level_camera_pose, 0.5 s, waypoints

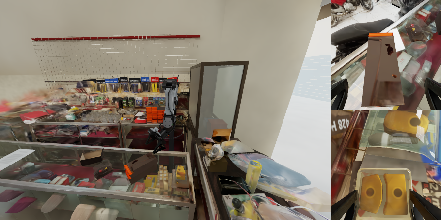R 37 441 1712, -62 17 77, -18 -98 6, 66. L -98 455 628, -70 53 -47, -58 -4 81, 97. Camera 671, 0 31 95, 100 1 0
R509610678438517577482402506066 L476614407430553453442496581097

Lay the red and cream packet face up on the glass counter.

R506602658433543561501419558059 L476614407430553452442496581098
